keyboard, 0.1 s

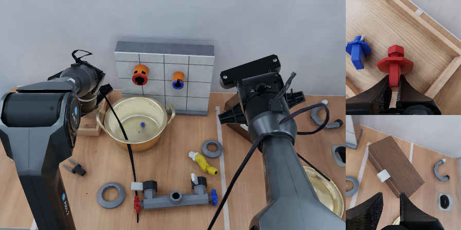R 190 512 435, 26 81 53, 94 -35 7, 24. L -253 658 566, -29 90 33, 75 0 66, 11. Camera 702, 0 77 64, 100 0 0

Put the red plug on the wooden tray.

L> x11
